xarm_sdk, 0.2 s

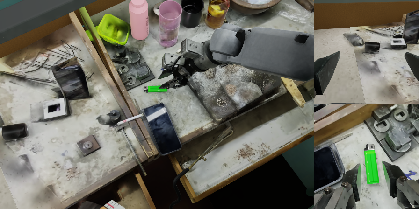R 596 -222 62, 32 48 -82, 88 -47 7, 34. L 421 346 211, 94 -23 -27, -23 -97 2, 88. Camera 174 36 1046, 34 -19 -92, -50 -87 0
right.set_servo_cartesian([596.4, -221.9, 62.3, 175.4, -34.9, 64.7])
right.set_gripper_position(324)
left.set_servo_cartesian([421.0, 346.1, 211.4, 176.3, -74.5, -10.0])
left.set_gripper_position(850)

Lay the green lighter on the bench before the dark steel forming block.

right.set_servo_cartesian([594.5, -232.4, 97.1, 174.8, -35.5, 64.9])
right.set_gripper_position(335)
